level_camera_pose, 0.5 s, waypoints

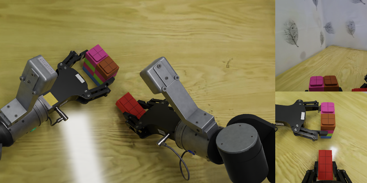R 154 673 236, -43 77 47, 73 0 68, 31. L 68 662 314, 72 16 68, 68 0 -73, 69. Camera 713, 21 90 37, 97 -23 0
R539668309457577547573500568031 L517666329572516568568500427069

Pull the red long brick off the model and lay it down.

R539673309457578546573500568000 L517666328572516567568500427070
